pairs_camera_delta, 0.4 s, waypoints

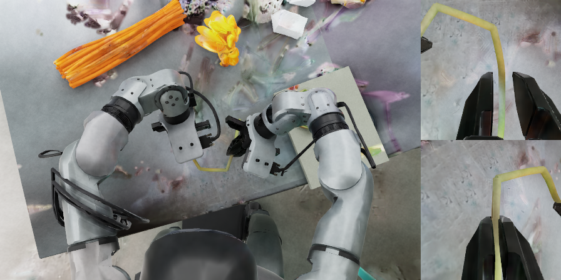R 43 24 815, -53 45 72, -85 -36 -39, 3. L -45 16 804, 14 60 79, -95 29 -5, 18. Camera 871, -1 -13 -99

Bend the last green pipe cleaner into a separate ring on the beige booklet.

R: position x=-1 y=-1 z=-1 rotation rx=+0.0 ry=-0.3 rz=+0.2 grip=-3 | L: position x=-3 y=-18 z=+10 rotation rx=+24.5 ry=+10.5 rz=+0.5 grip=+12
